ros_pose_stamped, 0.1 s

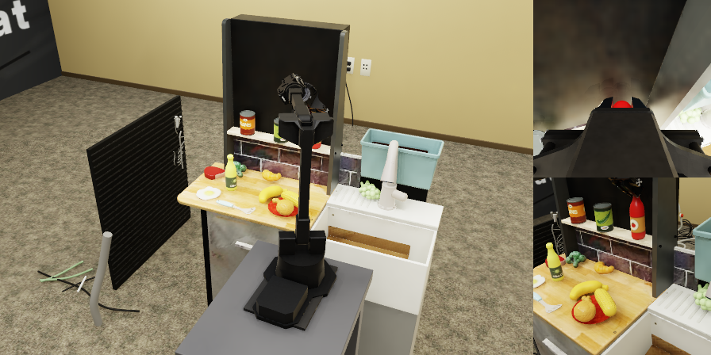R 389 117 243, 70 -17 -69, -25 -97 -2, 16. Camera -847 -311 776, 79 37 -49, 42 -91 0
pose: {position: {x: 0.3888, y: 0.1172, z: 0.2434}, orientation: {x: 0.911, y: -0.121, z: 0.392, w: 0.043}}
gripper: {position: 0.0164}

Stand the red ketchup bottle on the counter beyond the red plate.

pose: {position: {x: 0.3875, y: 0.1162, z: 0.2414}, orientation: {x: 0.913, y: -0.119, z: 0.388, w: 0.048}}
gripper: {position: 0.0000}
